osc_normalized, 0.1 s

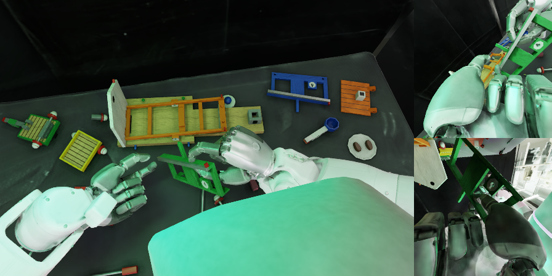R 385 52 181, 13 93 -35, -73 -15 -66, 4, tips -40 -88 193, -40 -99 193, -25 -78 97, -5 -81 92, 14 -86 82. L 406 139 179, 47 -88 8, -19 -19 -96, 23, tips -46 78 195, -45 111 195, -27 76 99, -5 78 94, 13 84 84. Camera 159 60 799, 41 -7 -91, -17 -98 0

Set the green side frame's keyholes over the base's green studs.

[0.004, 0.015, 0.006, -0.039, -0.089, 0.031, 1.00, 0.000, 0.000, 0.000, 0.000, 0.000, 0.000, 0.000, 0.000, 0.000, 0.000, 0.000, 0.000, 0.000, 0.000, 0.000, 0.000, 0.000, 0.000, 0.000, 0.000, 0.000, 0.52, 0.000, 0.000, 0.000, 0.000, 0.000, 0.000, 0.000, 0.000, 0.000, 0.000, 0.000, 0.000, 0.000, 0.000, 0.000]
